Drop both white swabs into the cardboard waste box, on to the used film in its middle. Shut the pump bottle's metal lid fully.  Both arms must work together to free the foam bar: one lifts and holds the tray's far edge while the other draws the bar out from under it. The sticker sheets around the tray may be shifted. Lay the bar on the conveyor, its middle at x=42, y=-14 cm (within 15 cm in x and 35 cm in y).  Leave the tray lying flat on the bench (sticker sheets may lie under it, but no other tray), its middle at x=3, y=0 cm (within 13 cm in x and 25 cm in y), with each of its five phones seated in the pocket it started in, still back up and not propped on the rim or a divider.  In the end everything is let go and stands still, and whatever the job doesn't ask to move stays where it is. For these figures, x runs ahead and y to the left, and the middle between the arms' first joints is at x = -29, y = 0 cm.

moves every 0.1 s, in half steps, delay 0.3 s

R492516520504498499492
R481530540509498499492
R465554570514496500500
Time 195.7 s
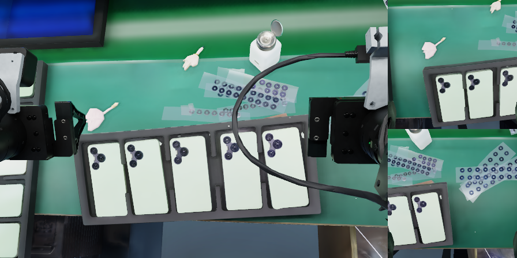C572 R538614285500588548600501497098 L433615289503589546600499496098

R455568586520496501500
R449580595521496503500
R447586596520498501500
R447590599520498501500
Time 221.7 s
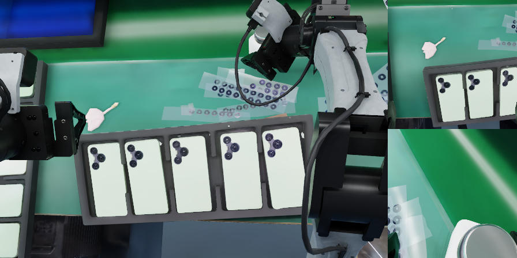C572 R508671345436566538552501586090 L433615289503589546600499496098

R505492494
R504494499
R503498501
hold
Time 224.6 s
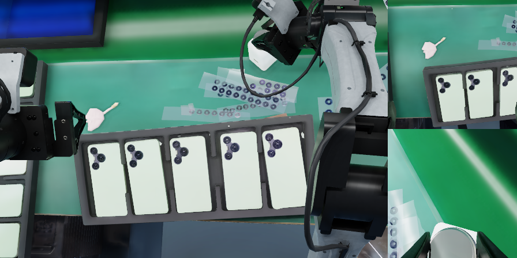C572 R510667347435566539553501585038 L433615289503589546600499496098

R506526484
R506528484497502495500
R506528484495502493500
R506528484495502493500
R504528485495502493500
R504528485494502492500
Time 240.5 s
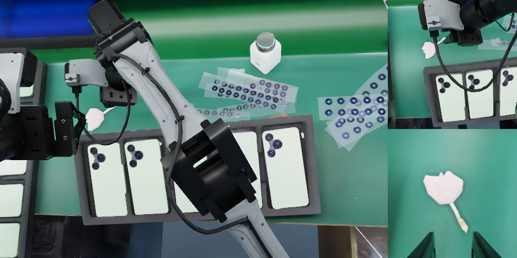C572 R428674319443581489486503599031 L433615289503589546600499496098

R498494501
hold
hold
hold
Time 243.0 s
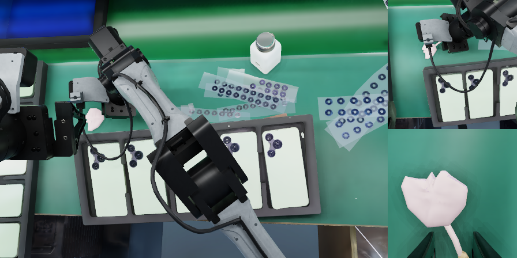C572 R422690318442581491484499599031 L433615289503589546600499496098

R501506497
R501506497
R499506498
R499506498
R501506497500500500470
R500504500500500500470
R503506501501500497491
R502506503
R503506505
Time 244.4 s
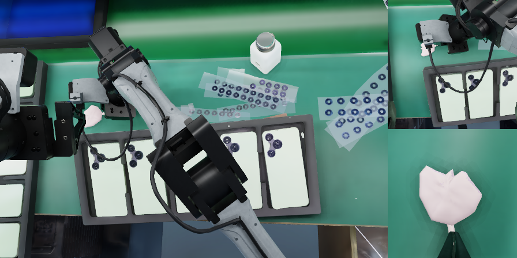C572 R422690317442581489484502599000 L433615289503589546600499496098

R592360529516546506500
R610344527522566507500
R624342512521582505500
R633354499517590503500
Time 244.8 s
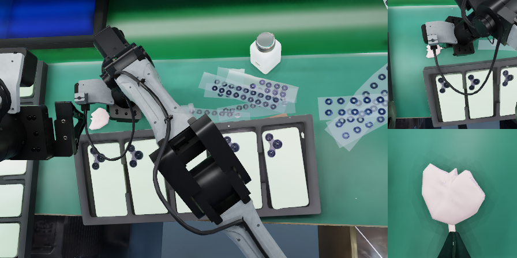C572 R431688315446583490491506599000 L433615289503589546600499496098

R647378485512596499500 L516514499495512503500
R658394480511598498500 L533528499493524507500
R664404471512592497500 L559554498486544515500
R665412465515586497500 L575572497483558521500
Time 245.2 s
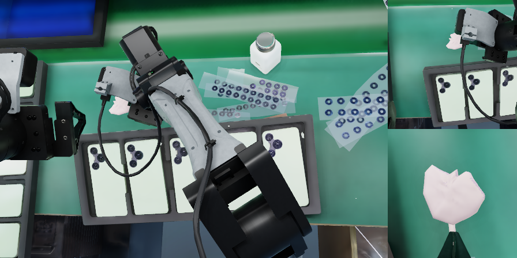C572 R451672312449584518531499595000 L433615289503589546600499495098

R663422455515578497500 L584580496484568526500
R661434446514572495500 L584582496484570530500
R658448434510564493500 L581584495486572533500
R656458427510558493500 L581588498489572537500
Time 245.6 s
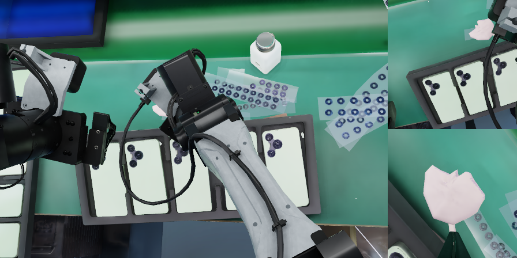C572 R477664303467587536567495574000 L446625289509593537594504467098

R654468424510552493500 L578590498493572539500
R650474422510548493500 L578590498495572539500
R645484418509542492500 L577588496500572539500
R640492414508536490500 L574588495503570539500
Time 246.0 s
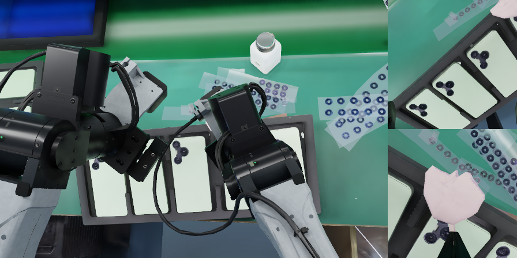C572 R502662288484590542586492550000 L463638289508595529572515432098

R636500412507530488500 L564578495505564535500
R632506410504522488500 L553570496505556533500
R628512411503516486500 L538560499506546527500
R619518412501510487500 L530554499505538525500
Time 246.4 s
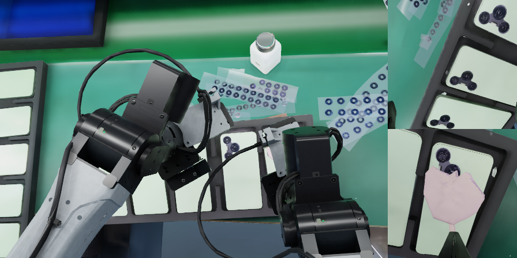C572 R527664272500591540596489525000 L478651289504596529537526411098

R615522417501506487500 L521556503505530521500
R613526418500502486500 L518562505502526518500
R616532421497502485500 L506560505500518514500
R622534427496504483500 L501556504499512513500
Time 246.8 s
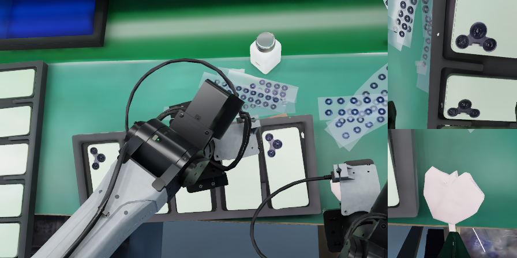C572 R551669255513593534599485502000 L485659290502594533514533407098

R624538430493510483500 L497538499500506510500
R627538430490516482500 L495526496498504508500
R629538434489524483500 L495516493497502507500
R635534432486532483500 L497514495
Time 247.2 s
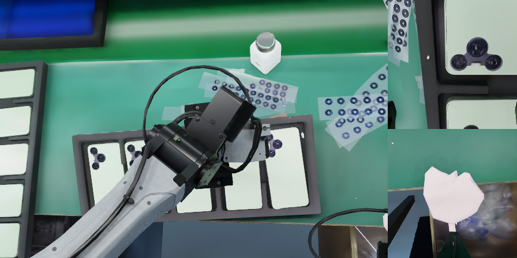C572 R573677241520595525598482489000 L487666292500594534506534406098

R634516440485534479500 L497514495
R628504447485536479500 L498512494
R602492457489532481500 L498510494
R585482464492528481500 L497508495
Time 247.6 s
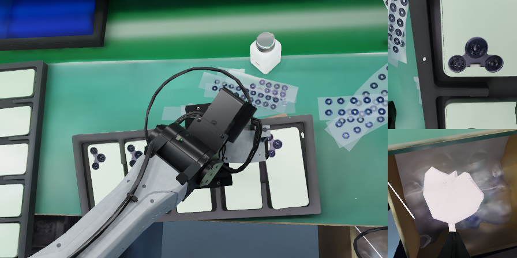C572 R591690231523596515595481476000 L487667292499594534506534406098

R561470476495518482500 L498506497
R550464485498512482500
R544460490499508481500
R540460492500508483500
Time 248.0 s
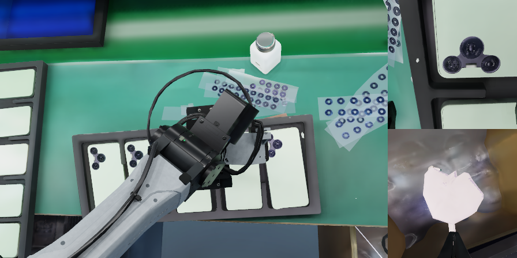C572 R600695226525597506592479467000 L486668291498594533504534406098

R540460492502506482500
R542460493502506482500
R533464495502504484500
R521470498501502487500
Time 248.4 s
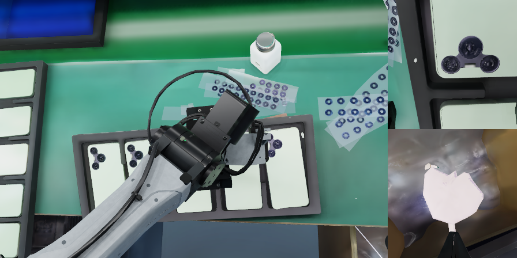C572 R601695226526596505591477465000 L486668291498594533504533406098

R513480498500502490500
R507490500
hold
hold
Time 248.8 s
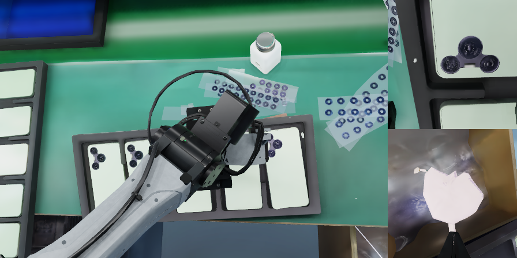C572 R605691225532594505589471464000 L486668291498594533504533406098

hold
R500500500500500500540
R500500500500498500540
R498500501500498500536
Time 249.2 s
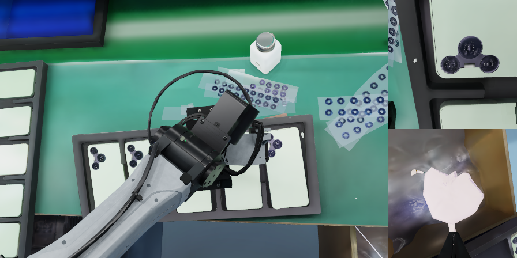C572 R605690225533594505588471463000 L486668291498594533504533406098

R500500500500500500515
R499500498498500501507
hold
hold
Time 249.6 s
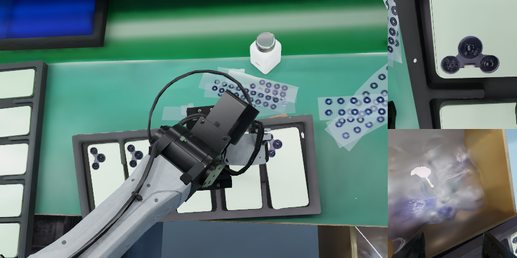C572 R605690225533594505588471463054 L486668291498594533504533406098

hold
R481492522497508507521 L499510506
R463484545495516511521 L497522509
R439470580491530516510 L496526512
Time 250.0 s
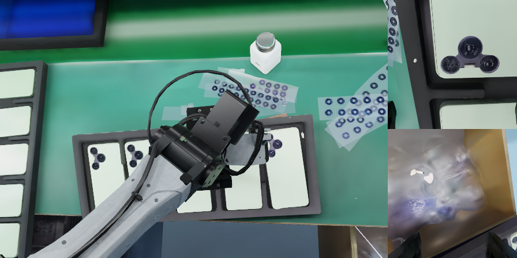C572 R605690225533594505588471463054 L486668291498594533504533406098

R423460603486546519500 L493524512
R416462615485560520500 L496518512
R416466615485570517500 L495518513
R413482617485576520500 L493512512
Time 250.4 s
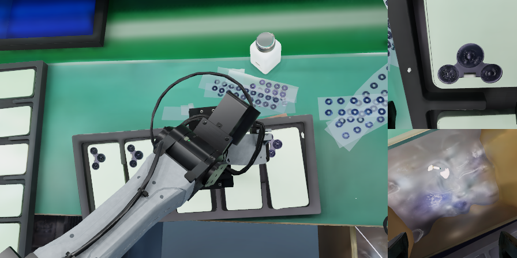C572 R594686237520598497590481460075 L487672292498594534504534406098

R404496619484578523500 L491506508
R401506625485578525500 L491500508
R395510630489578527500 L491500508
R388514634493578532500 L493500507
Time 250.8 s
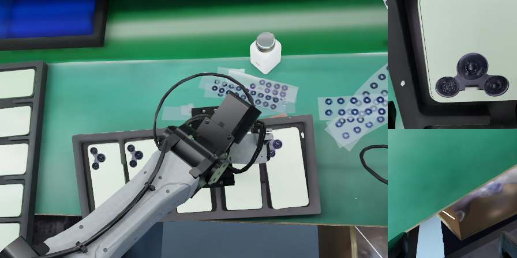C572 R579680257504598482579486440075 L487674293498594533503533406098

R381516634495576535500 L496500505
R377518632495574539500 L495500503
R373518630495570542500 L498500504
R384516613497562541500 L497498502
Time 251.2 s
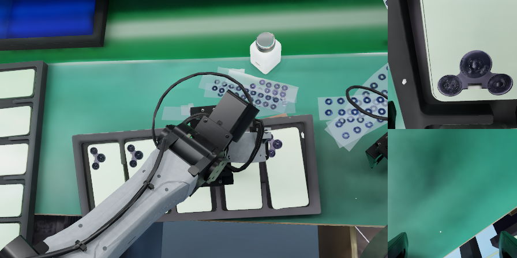C572 R564679279486597479557490419075 L487674293498594533504533406098

R394514596495556539500 L497498502
R416512569495544532500 L498498504
R434512549494534526500 L498498504
R454512529494520519500 L498498504
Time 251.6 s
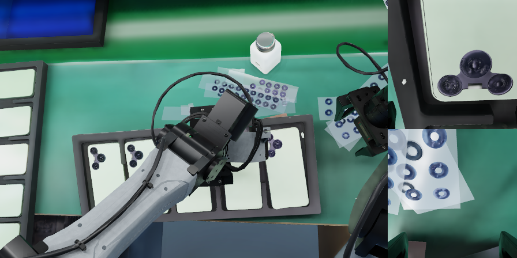C572 R549681299466593488533499405075 L487674293499594533504533406098

R470514516495512513500 L497498502
R478516507495506511500 L497498502
R482516502494504509500
R482516502496502508500 L497498502
